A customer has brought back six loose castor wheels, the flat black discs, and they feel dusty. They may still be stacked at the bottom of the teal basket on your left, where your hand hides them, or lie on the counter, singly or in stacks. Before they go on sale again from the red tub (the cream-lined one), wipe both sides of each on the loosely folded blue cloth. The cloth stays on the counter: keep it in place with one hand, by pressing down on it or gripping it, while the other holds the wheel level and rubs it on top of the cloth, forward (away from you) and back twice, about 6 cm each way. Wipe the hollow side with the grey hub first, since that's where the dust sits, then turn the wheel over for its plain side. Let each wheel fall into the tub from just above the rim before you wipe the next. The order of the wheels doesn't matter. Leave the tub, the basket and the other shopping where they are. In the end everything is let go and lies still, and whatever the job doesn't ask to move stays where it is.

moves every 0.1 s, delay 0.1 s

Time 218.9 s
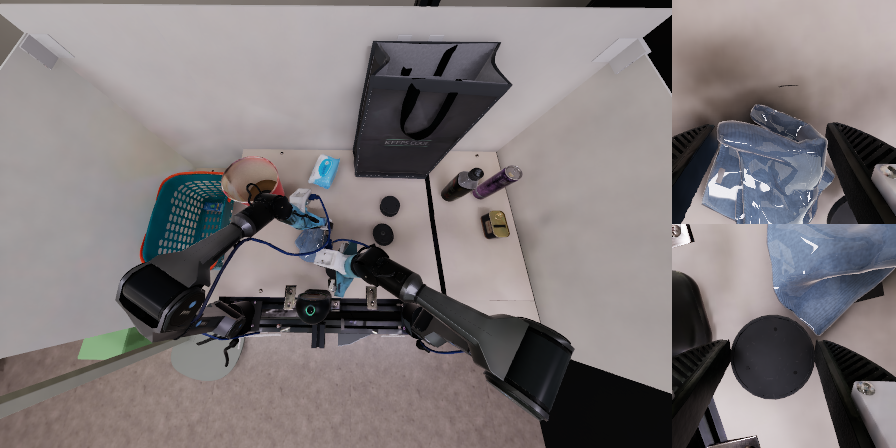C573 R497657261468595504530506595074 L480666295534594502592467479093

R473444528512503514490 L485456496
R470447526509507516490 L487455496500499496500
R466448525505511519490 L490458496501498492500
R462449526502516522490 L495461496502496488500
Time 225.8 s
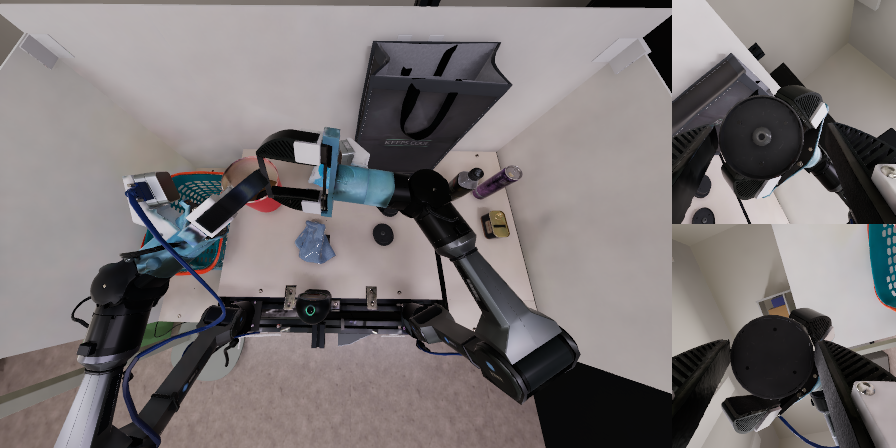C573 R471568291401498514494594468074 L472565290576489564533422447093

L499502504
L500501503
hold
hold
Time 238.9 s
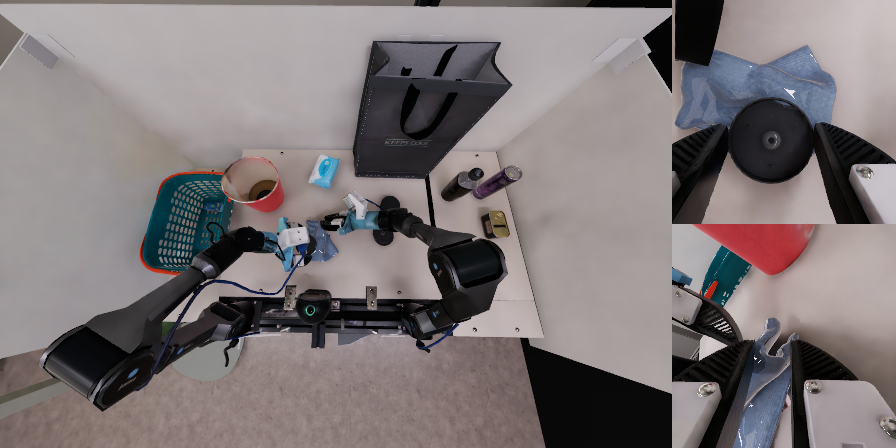C573 R488659300411544512541566562029 L472664278548587511517503402072

R500509493499498497500 L502499482
R500509493499498497500 L502499481
R500509494499498497500 L501499483498502499490
R500509494499498497500 L501499486
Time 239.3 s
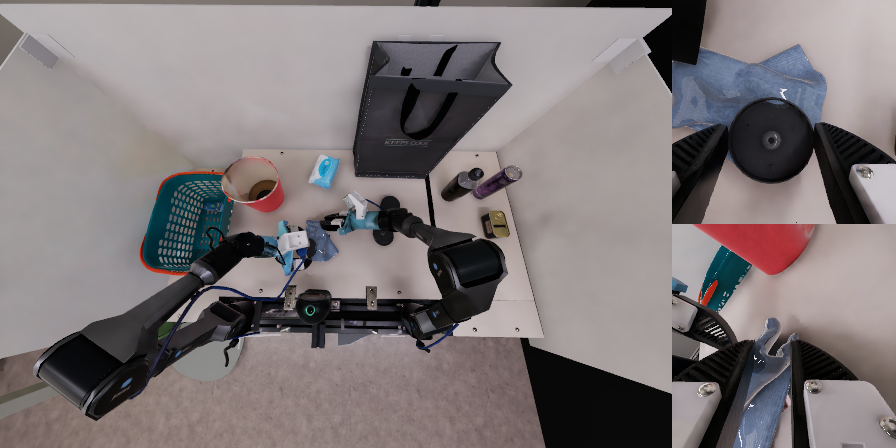C573 R488659300411544512541566562029 L472664275548587511517503402072

R500509494499498497500 L501499489
R500509494499498497500 L501499491
R500509494499498497500 L502499492
R500509494499498497500 L502498492
R500509494499498497500 L501499492
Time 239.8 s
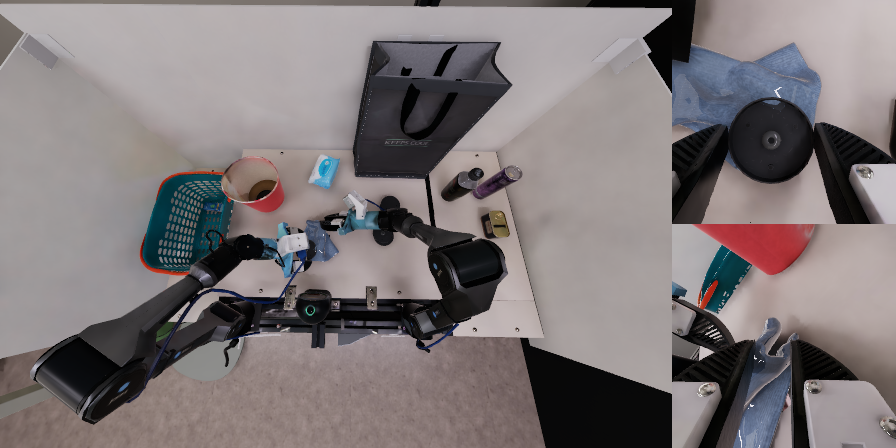C573 R488659300411544512541566562029 L472664274548587511517503402072

R500509494499498497500 L501499493
R500509494499498497500 L501499496
R500509494499498497500 L501499498
R500509494499498497500
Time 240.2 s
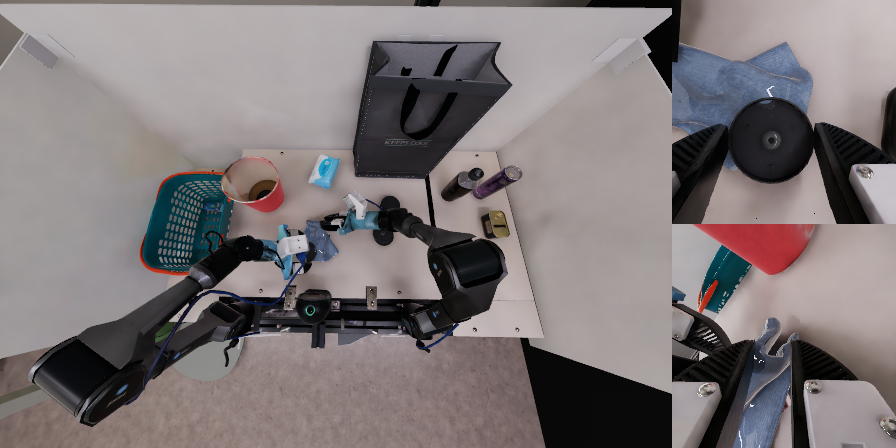C573 R488659300411544512541566562029 L472664272549587508516501401072

R500509494499498497500
R500509494499498497500 L500499502
R500509494499498497500 L500499503
R500509494499498498500 L500499503
R500509494499498497500 L500499503
R500509494499498497500 L500499502
R501509494499498497500 L500499502
R500509494499498497500 L500499502
R500509494499498497500 L504498512
R500509494499498497500 L508497522
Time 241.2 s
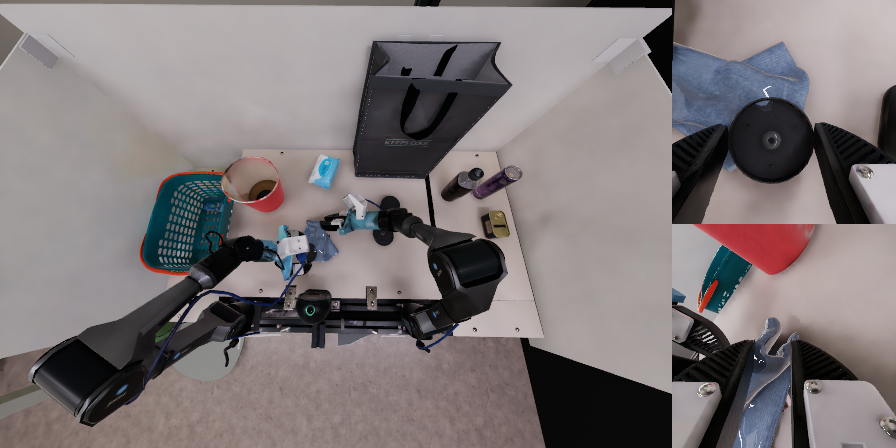C573 R488659300411544512541566562029 L472664272549587508515500401072

R501509494499498498500 L507497536
R500509494499498497500 L503497547
R500509493499498497500 L499498542503497501490
R500509493499498498500 L497499539504496501490
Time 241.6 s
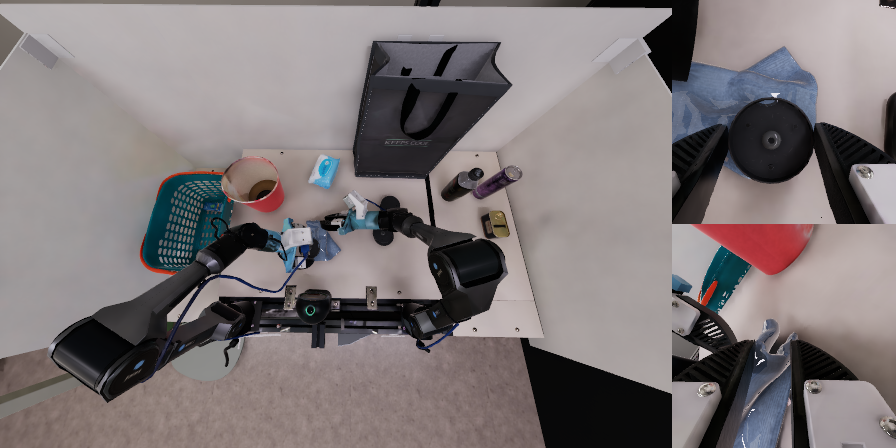C573 R489659300411544512541567562029 L475663279550587504512497401072

R500509493499498498500 L497501533503496501490
R500508493499498497500 L497502515502497501490
R499508494500498498500 L498504498502498501490
R499508494499498498500 L499504487
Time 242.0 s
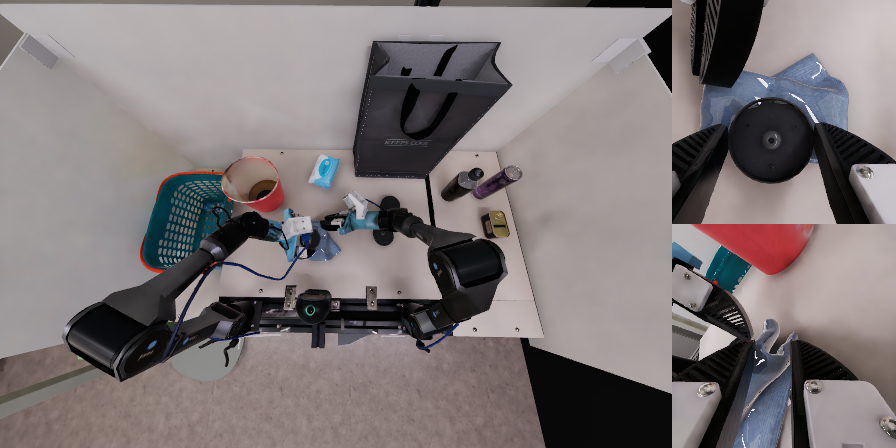C573 R489659300411544512541567562029 L475663284550587506514499401072

R500508493500498497500 L500504481
R500508494499498498500 L501503480
R500508494499498498500 L501503479
R499508494500498498500 L501503482
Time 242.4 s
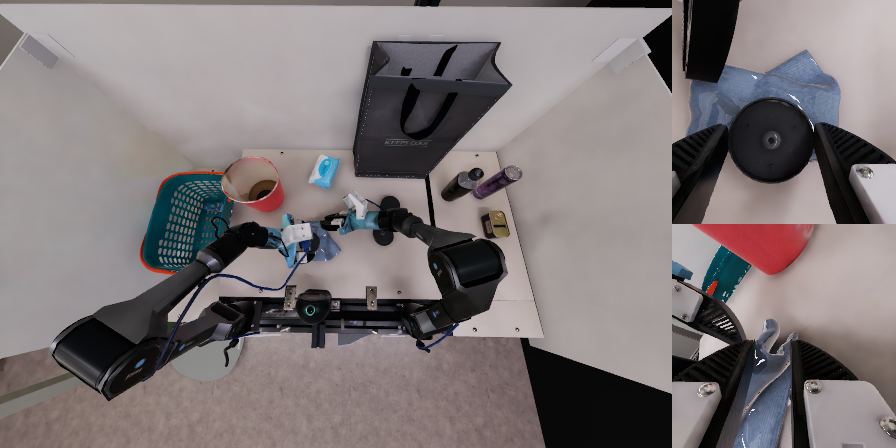C573 R489659300411544512541566562029 L475663280549587510516502401072

R500508493499498498500 L501504484
R500508493499498497500 L501504487
R500508494499498498500 L501504488
R500508494499498498500 L501504488
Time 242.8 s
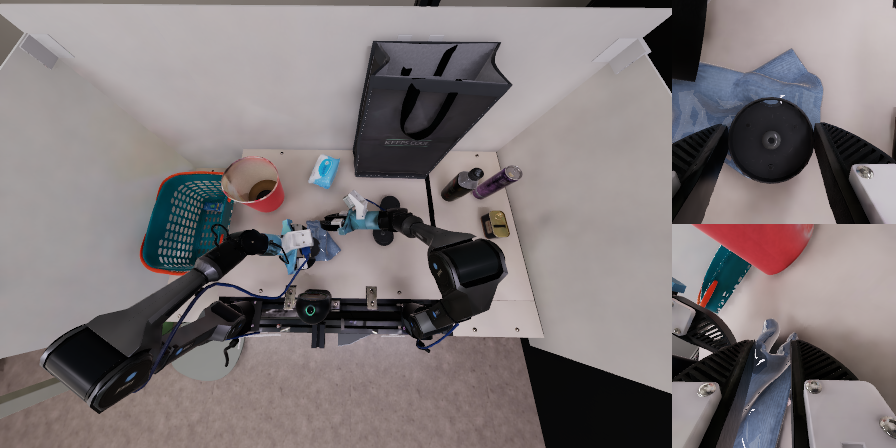C573 R489659300411544512541566562029 L475663276549587510516502401072

R500508494499498498500 L501504487
R500508494499498498500 L500504490
R500509493499498498500 L499504493
R500509493499498497500 L499504495
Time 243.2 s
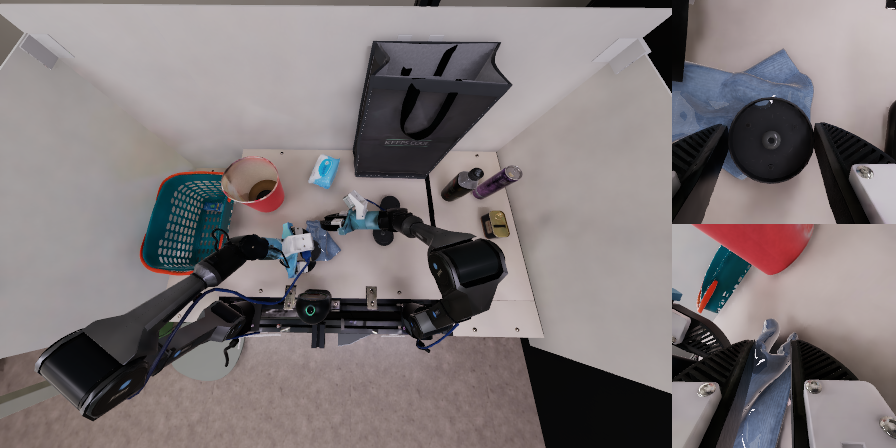C573 R489659300411544512541566562029 L476663274549586510516502401072

R500509493499498497500 L499503496
R500508494499498498500 L499503496
R500508494499498498500 L499503496
R500509494499498497500 L499503496
R500509493499498497500 L499503497
R500509493499498498500 L499503497
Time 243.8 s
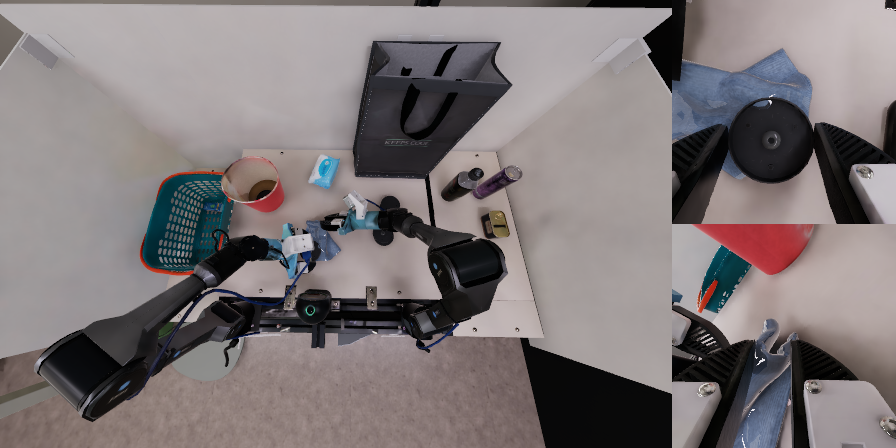C573 R488659300411544512541566562029 L476663273549586510516502401072

R500509493499498498500 L499502497
R500508494499498497500 L499502497
R500508494499498498500 L499502498
R500508494499498498500 L500502498
R500509493499498497500 L500502498
R500509494499498497500 L500502498
R500509494499498498500 L500502498
R500509494499498498500 L500501498
R500509493499498497500 L500501498
R500508494499498497500
R500509494499498497500
R500509494499498498500
R500508494499498498500
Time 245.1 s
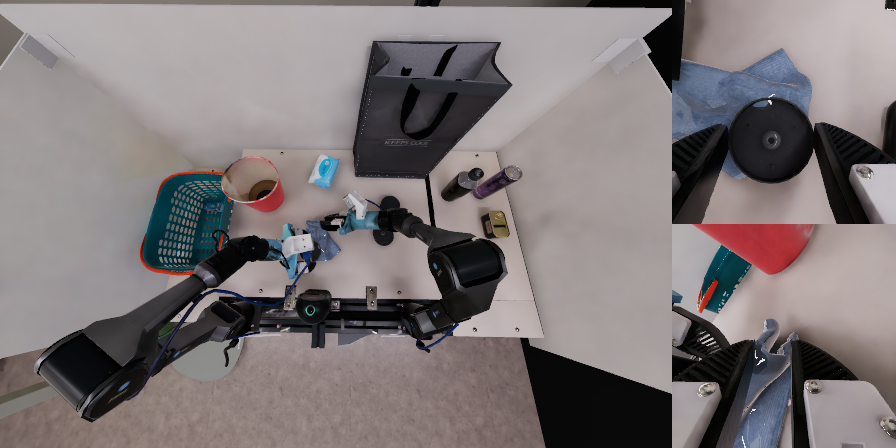C573 R488659300411544512541567562029 L476663273549587510517502401072

R500508494499498497500
R500509494499498497500 L497495499
R500509494499498498500 L494489498
R495503493500498497500 L495481498
R490497492500498497500 L497472503
R491491493499498497500 L500465510503497498490
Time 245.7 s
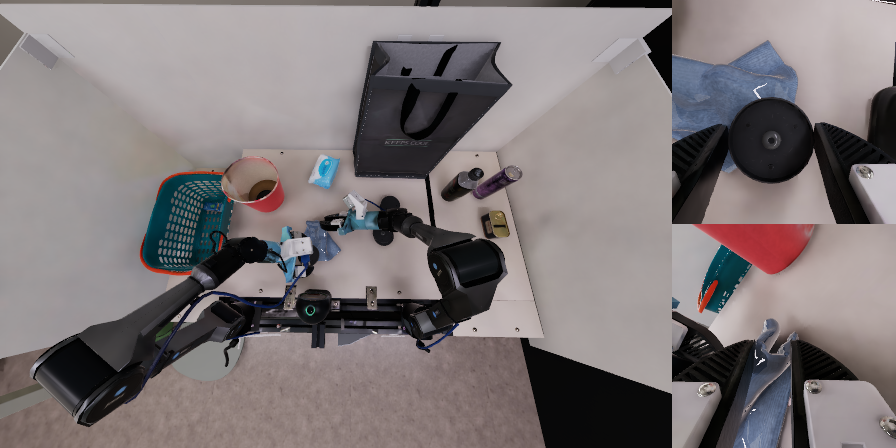C573 R488659299411545511541567562029 L473662268546589503512496401072

R494485495 L502459516505496497490
R498476501 L503459518506496497490
R499466505 L504461517506496496490
R503467510502500500540 L499459525506491496490
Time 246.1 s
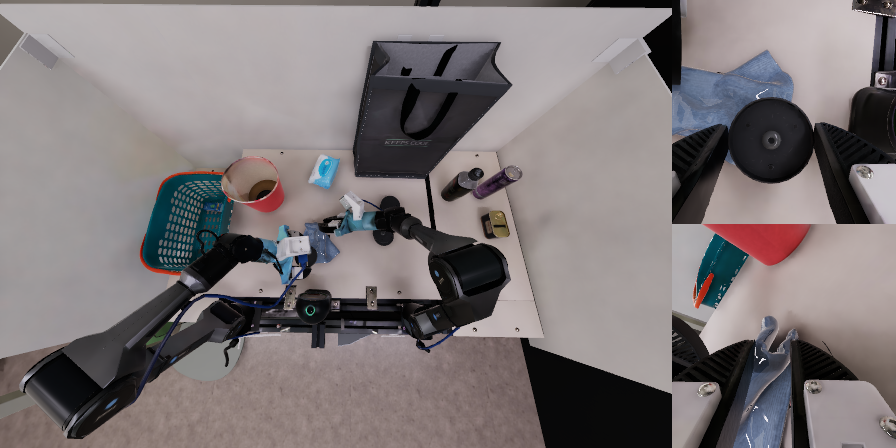C573 R488659297414551508545566560029 L473655268545589502513496401072

R505470513501501499540 L495456533507486496490
R509475516500503498540 L490454541507482496490
R512479518500505497524 L486454546508479496490
R510480516500505498512 L487459543508481496490
